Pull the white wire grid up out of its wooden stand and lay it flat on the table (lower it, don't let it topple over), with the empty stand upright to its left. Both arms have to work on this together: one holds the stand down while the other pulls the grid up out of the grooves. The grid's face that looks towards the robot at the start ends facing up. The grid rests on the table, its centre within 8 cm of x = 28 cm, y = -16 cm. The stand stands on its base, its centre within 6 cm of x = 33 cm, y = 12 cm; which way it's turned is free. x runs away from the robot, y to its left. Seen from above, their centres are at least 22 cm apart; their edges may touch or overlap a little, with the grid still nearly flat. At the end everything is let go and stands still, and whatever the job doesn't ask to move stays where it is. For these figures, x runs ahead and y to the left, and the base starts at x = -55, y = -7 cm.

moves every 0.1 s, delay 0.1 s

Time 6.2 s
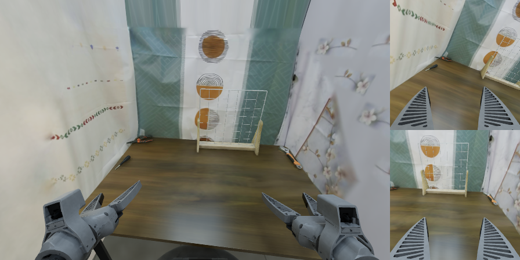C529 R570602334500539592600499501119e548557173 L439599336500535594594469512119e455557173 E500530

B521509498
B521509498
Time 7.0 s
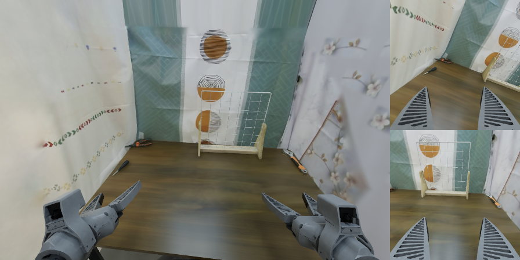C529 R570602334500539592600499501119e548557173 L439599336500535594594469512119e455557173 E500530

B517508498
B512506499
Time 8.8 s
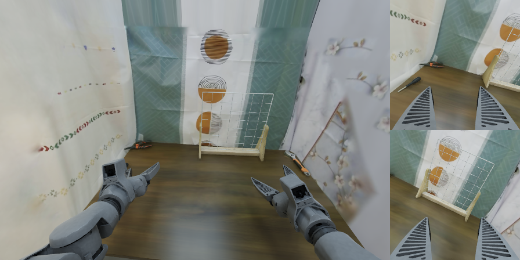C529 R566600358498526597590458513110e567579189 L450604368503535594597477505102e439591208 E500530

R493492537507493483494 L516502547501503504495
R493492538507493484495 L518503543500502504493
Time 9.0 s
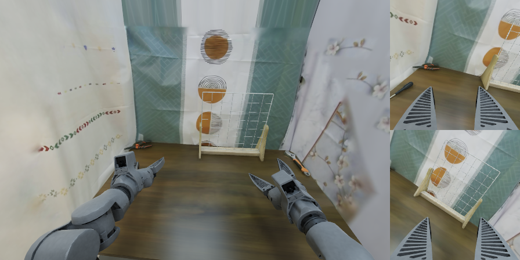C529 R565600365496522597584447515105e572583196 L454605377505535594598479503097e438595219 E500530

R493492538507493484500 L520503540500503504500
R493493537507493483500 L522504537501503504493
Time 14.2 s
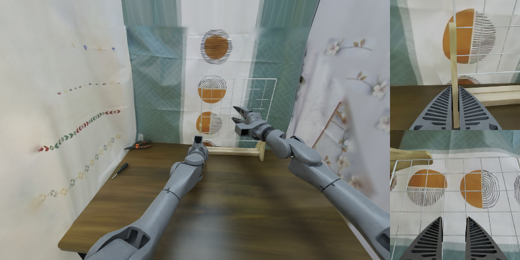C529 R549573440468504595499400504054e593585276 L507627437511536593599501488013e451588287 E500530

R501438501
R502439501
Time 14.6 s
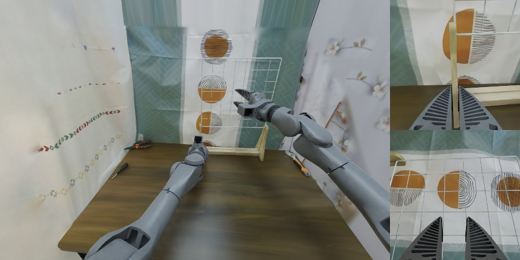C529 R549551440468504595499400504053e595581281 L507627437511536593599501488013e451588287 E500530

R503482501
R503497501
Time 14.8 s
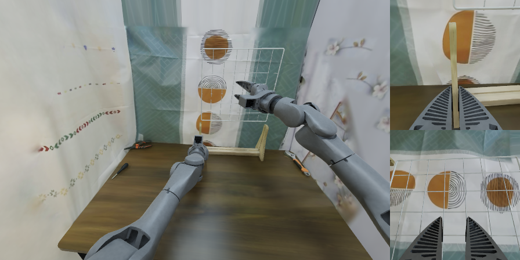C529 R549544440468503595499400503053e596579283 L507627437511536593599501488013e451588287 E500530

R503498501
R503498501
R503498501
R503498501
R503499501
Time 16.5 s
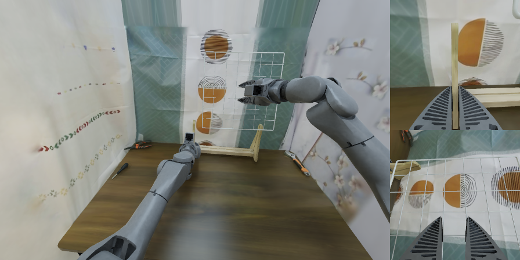C529 R550548430468533589502407536053e599573289 L495622434511536593599501488013e444591281 E500530

R504508478483501501490 L448500484
R504511478482501501490e515471514 L448501484
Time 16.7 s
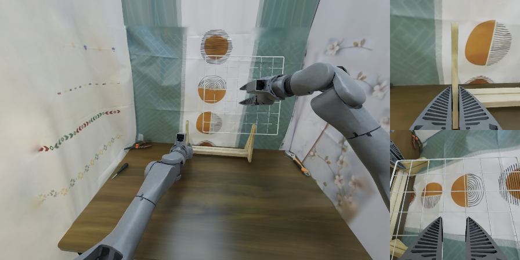C529 R552550425468544584503412547053e600569292 L485622431511536593599500488013e438592277 E500530

R502516478481500501490e518468512 L446501484
R510514482482501500490 L447501483500501500490
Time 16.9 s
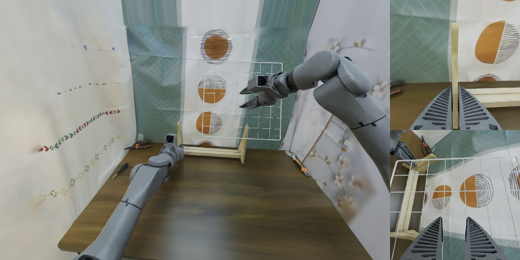C529 R551554420467555577504420559053e602564295 L474622428511536593599500488013e432593272 E500530

R509517483482501500490 L447501483
R506520482482500501490 L447501483
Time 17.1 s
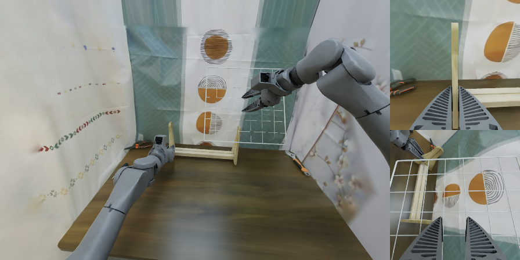C529 R552558416467565569505428570053e605558297 L463622425512536593599500487013e425593267 E500530

R511519484482501501490 L448501483
R515517487482502500490e519455505 L449501484
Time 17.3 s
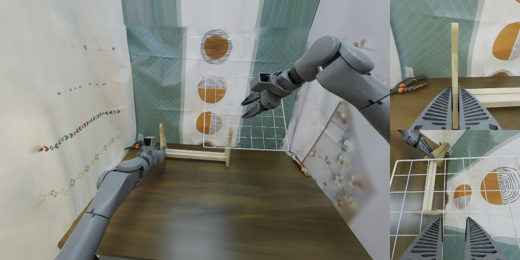C529 R552564411465573558505439579053e608552298 L452622422512536592599500487013e419592262 E500530

R515516489482502500490 L450501485
R517510494484503501490 L452501485
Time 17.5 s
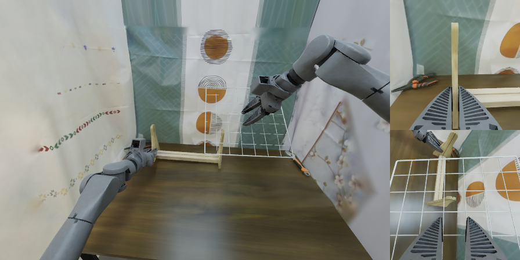C529 R553571407465581546505453588053e611544300 L442622419512537592599500487013e414591258 E500530

R513514494484502501490 L456502486
R510518494483500501490 L459503487
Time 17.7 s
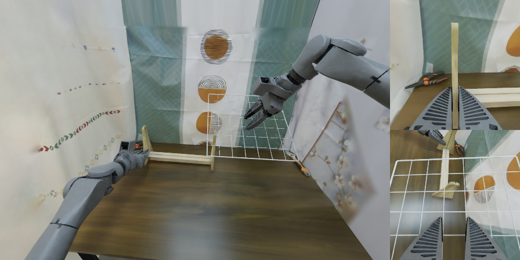C529 R556576405464587535507465593053e612536302 L432623416512536592599500487013e410589254 E500530

R507521497484500501490 L469505490
R505523500485500501490 L476506493
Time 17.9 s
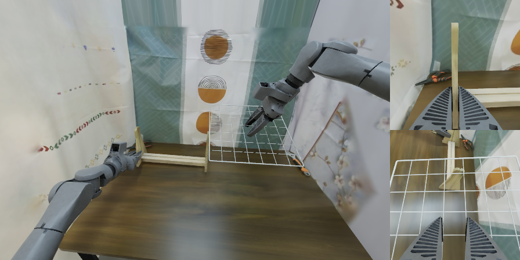C529 R558583402464590523508479597053e611530304 L424623414512536592599500487013e407588251 E500530

R501533500486500501490 L487506496500501500490
R499538503488500500490 L492506498
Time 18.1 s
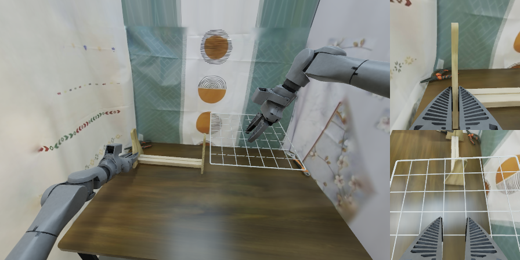C529 R559591401463592512509491599053e607526308 L421625413512536592599500487013e406587250 E500530

R495547501491499500490 L496506499
R493549502494499500490 L497505499
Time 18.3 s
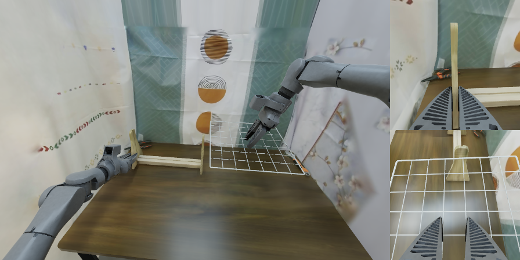C529 R559599401462592505509499600053e601525312 L420626413513536592599500486013e405587249 E500530

R491559497495499500490 L498503499
R493563495496499499490 L499503499
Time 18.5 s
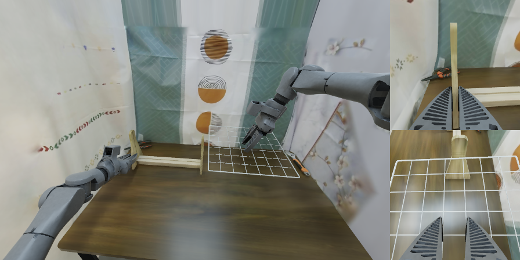C529 R557608402462592502509502600053e596529315 L420626413513536592599500486013e405587249 E500530

R493560495497499500490 L499503499
R493555496 L499502500
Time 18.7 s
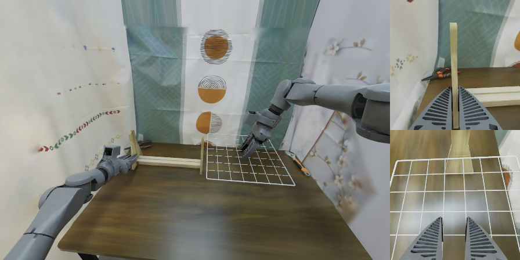C529 R556619402462592500509504600053e591535316 L420627413513536592599500486013e405587249 E500530

R495546496 L498501500
R496538496
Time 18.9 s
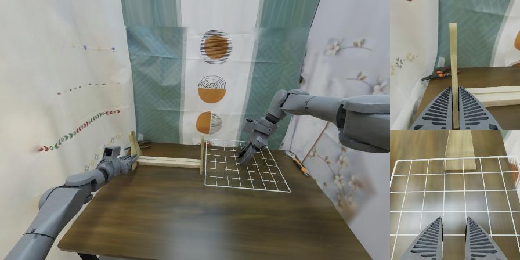C529 R555628402461592499509504600053e586541317 L420627413513536592599500486013e405587249 E500530

R497529497e468520502
R497523495e479514500
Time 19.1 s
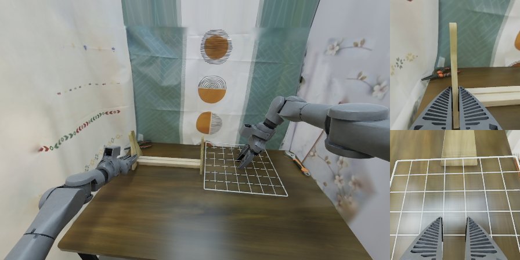C529 R554633403461592501509503600053e580545318 L419627413513536592599500486013e405587249 E500530

R499521489496499500490
R500512495
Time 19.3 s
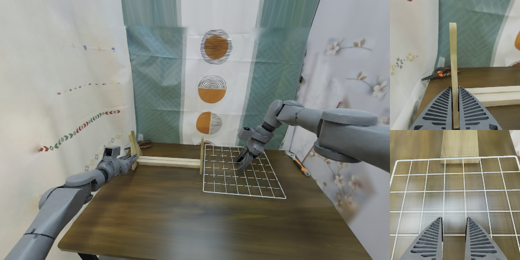C529 R554637402462592500509504600053e576547318 L419627413513536592599500486013e405587249 E500530

R499506498e502501499
R501506498e504500499
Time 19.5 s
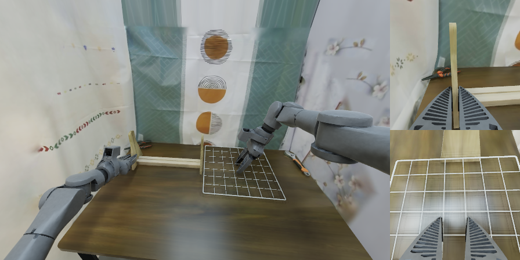C529 R553638402461592500509504600053e575548318 L419627413513536592599500486013e405587249 E500530

R502504499e505500499
R502504499e505500499
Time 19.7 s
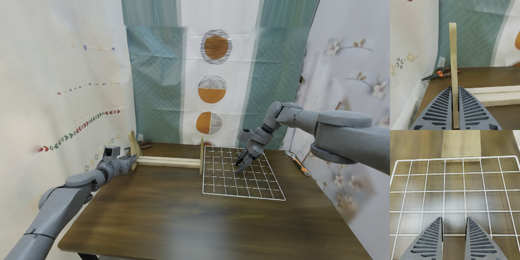C529 R553639402461592499509504600053e574548318 L419627413513536592599500486013e405587249 E500530

R501503499
R500502499
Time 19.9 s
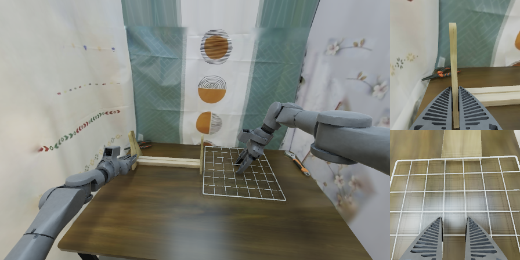C529 R553639402462592499509504600053e575548318 L419627413513536592599500486013e405587249 E500530

R500502499
hold
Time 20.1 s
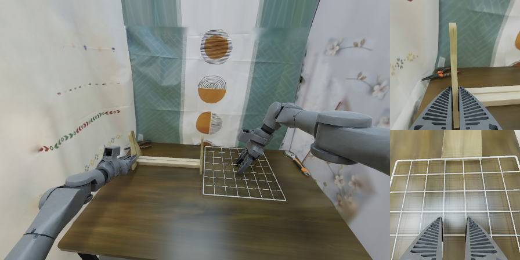C529 R553639401462592499508504600053e575548318 L419627413513536592599500486013e405587249 E500530

hold
hold
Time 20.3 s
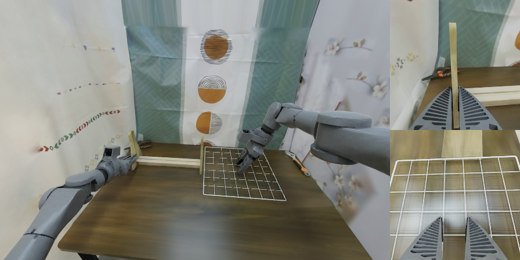C529 R553640401462593499508504600053e575549318 L419627413513536592599500486013e405587249 E500530

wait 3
R500502500500500500490
R500504500
R500505500
R500505500
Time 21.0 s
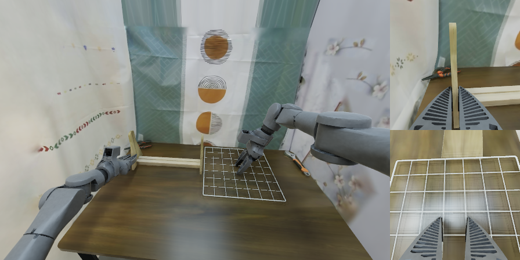C529 R553641401462593499508504600053e575549318 L419627413513536592599500486013e405587249 E500530

R501505500
R500500500
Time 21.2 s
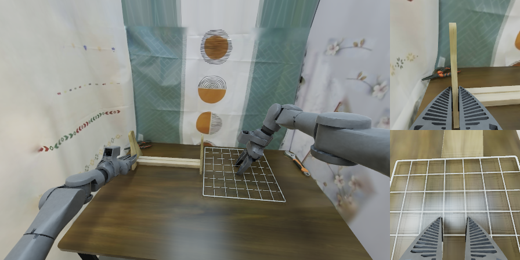C529 R553641401462592500508504600053e575549318 L419627413513536592599500486013e405587249 E500530

hold
hold
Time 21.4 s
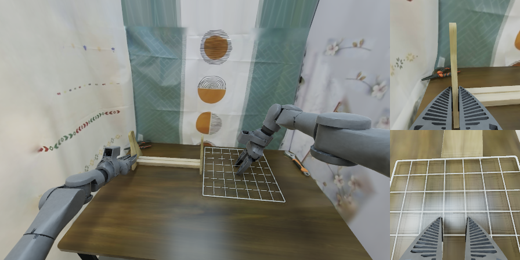C529 R553641401462592500509504600053e575549318 L419627413513536592599500486013e405587249 E500530

R501499499
R501498499
R501498499
R501498499500500500522 L500500500500500500530
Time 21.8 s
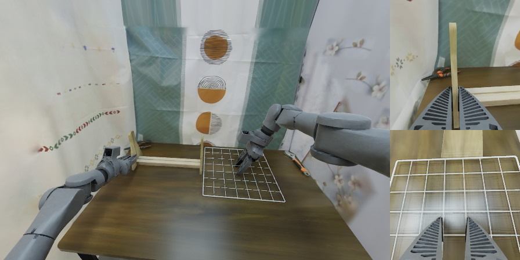C529 R553641401462592500509504600053e574549318 L419627413513536592599500486013e405587249 E500530

R501498499500500500522 L500500500500500500530
R501498499500500500521 L500500500500500500524
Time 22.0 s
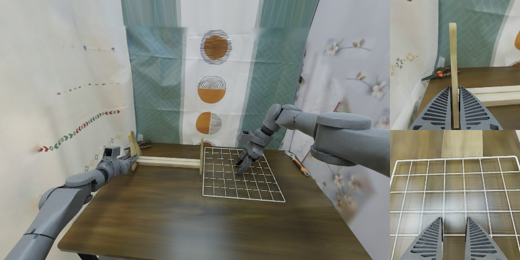C529 R553641401461592500508504600061e574549318 L419627413513536592599500486027e405587249 E500530

R501499500500500500505 L500500500500500500505
hold
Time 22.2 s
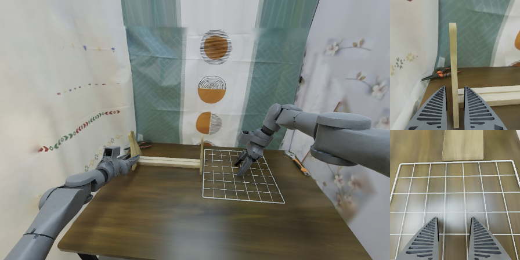C529 R553641401461592499508504600073e574549318 L419627413513536592599500486040e405587249 E500530

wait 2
R501484500500500500505 L498490487500500500505
R501470500500500500505 L497480474500500500505
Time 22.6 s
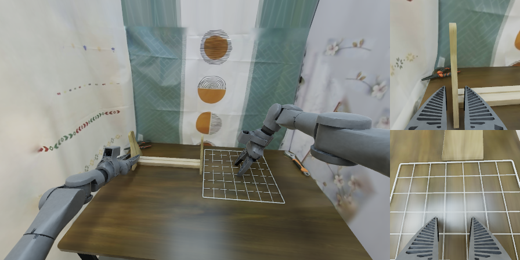C529 R553640401461592499508505600074e576548317 L419626412512536592599501486042e405586248 E500530

R501457501501501500505e552471493 L496474462499500500508
R503451501e540469495 L497472456499500500506
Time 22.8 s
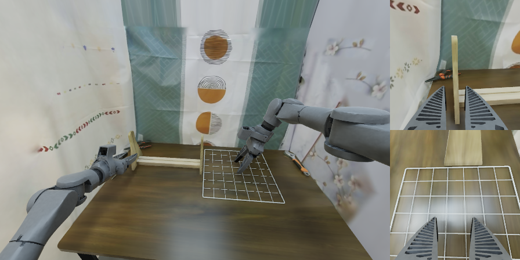C529 R552633401461592498507505600077e583544317 L418620406512535593599501487045e404586243 E500530

R503468503 L499485471
R502488502 L503501488
